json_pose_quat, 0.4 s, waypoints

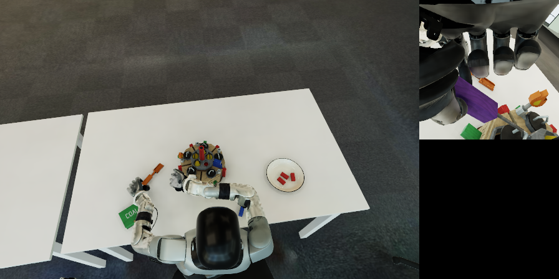R 285 140 156, 34 -15 -93, -40 -92 1, 16, tips -11 -82 133, -12 -112 133, 2 -82 86, 16 -84 82, 28 -86 76. L 350 343 18, 55 -32 -77, 63 77 13, 31, tips 15 75 136, 13 119 134, 17 82 84, 30 83 78, 44 87 71. Camera -136 10 1121, 56 0 -83, -2 -100 -2
{"right": {"position": [0.285, 0.140, 0.156], "rotation": [0.041, 0.962, -0.200, 0.184], "gripper": 0.016, "thumb": [-0.011, -0.082, 0.133], "index": [-0.012, -0.112, 0.133], "middle": [0.002, -0.082, 0.086], "ring": [0.016, -0.084, 0.082], "little": [0.028, -0.086, 0.076]}, "left": {"position": [0.350, 0.343, 0.018], "rotation": [0.337, 0.337, 0.877, -0.055], "gripper": 0.031, "thumb": [0.015, 0.075, 0.136], "index": [0.013, 0.119, 0.134], "middle": [0.017, 0.082, 0.084], "ring": [0.030, 0.083, 0.078], "little": [0.044, 0.087, 0.071]}}

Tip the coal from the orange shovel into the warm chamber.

{"right": {"position": [0.285, 0.139, 0.157], "rotation": [0.042, 0.961, -0.199, 0.185], "gripper": 0.000, "index": [-0.012, -0.111, 0.133]}, "left": {"position": [0.348, 0.352, 0.036], "rotation": [0.345, 0.335, 0.876, -0.037], "gripper": 0.036, "thumb": [0.015, 0.076, 0.136]}}
